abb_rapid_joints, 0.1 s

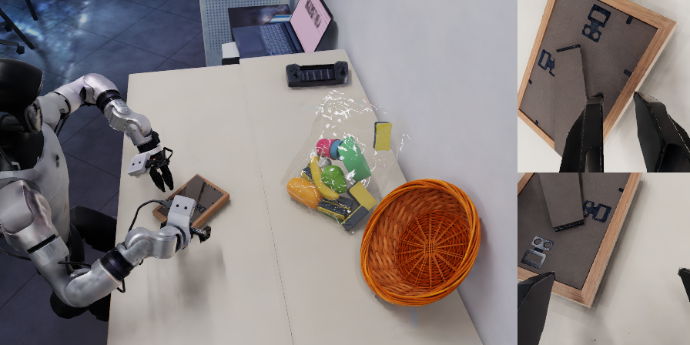R joints -32 -40 14 -11 16 49 51, 317 -92 63, 37 67 -64, 87 -50 -2, 80. L joints -63 65 -65 -29 -10 30 -41, 267 47 67, 24 -51 -83, -83 34 -44, 20. Camera 328 -782 979, 15 66 -73, 97 -23 -1
T_ROB_R: MoveAbsJ [-32.3,-39.8,14.4,-11.0,15.5,48.8,51.3], vmax, fine, tool0;
T_ROB_R: g_MoveTo 80.3;
T_ROB_L: MoveAbsJ [-62.8,65.3,-65.2,-29.2,-10.5,29.6,-41.4], vmax, fine, tool0;
T_ROB_L: g_MoveTo 20.2;

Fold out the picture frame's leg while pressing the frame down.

T_ROB_R: MoveAbsJ [-42.5,-35.7,22.9,-11.0,13.6,59.5,49.6], vmax, fine, tool0;
T_ROB_R: g_MoveTo 74.7;
T_ROB_L: MoveAbsJ [-55.0,70.7,-62.6,-30.3,-10.1,17.0,-33.2], vmax, fine, tool0;
T_ROB_L: g_MoveTo 13.8;
